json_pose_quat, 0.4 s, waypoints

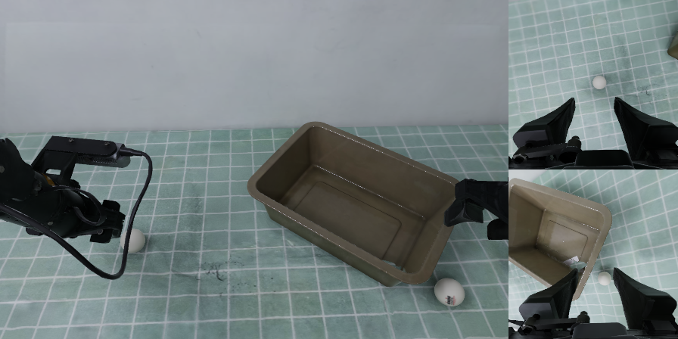R 294 -274 130, 30 19 -94, -21 -94 -25, 56. L 305 257 123, 38 -5 -92, -15 -99 0, 65. Camera 10 21 547, 68 1 -73, 0 -100 -2
{"right": {"position": [0.294, -0.274, 0.130], "rotation": [0.113, -0.976, 0.122, -0.138], "gripper": 0.056}, "left": {"position": [0.305, 0.257, 0.123], "rotation": [0.013, 0.978, -0.073, 0.194], "gripper": 0.065}}

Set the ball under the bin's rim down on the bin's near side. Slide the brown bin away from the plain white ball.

{"right": {"position": [0.321, -0.275, 0.141], "rotation": [0.111, -0.929, 0.332, -0.119]}, "left": {"position": [0.305, 0.254, 0.118], "rotation": [0.015, 0.980, -0.071, 0.183], "gripper": 0.064}}
